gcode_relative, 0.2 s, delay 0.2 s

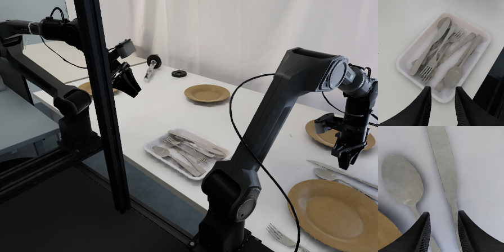R 423 -423 55, 5 -11 -99, 97 -21 8, 29. L 114 128 219, 39 -56 -74, -82 -57 0, 25. Camera -320 -487 510, 65 58 -49, 67 -74 0

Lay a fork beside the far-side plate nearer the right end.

T1 G91 G1 X-9.1 Y25.1 Z3.4 A0.9 B0.1 C-8.3 S28.8
T2 G91 G1 X0.0 Y0.0 Z0.0 A0.0 B0.0 C0.0 S24.7
